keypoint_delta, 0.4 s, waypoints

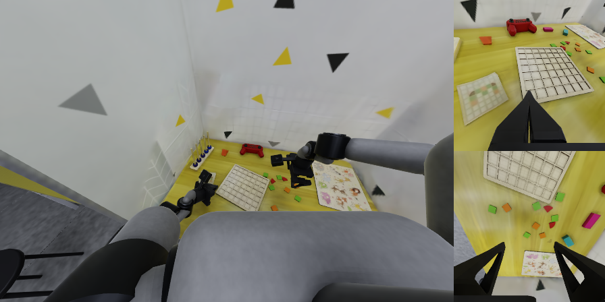R 276 463 296, 0 100 0, 17 0 98, 89. L -53 566 301, 64 50 58, 73 -15 -67, 0. Base. Camera 626, 0 72 69, 100 0 0

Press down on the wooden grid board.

R500500499499501502500500502 L500500500500499500500499500 B519497500
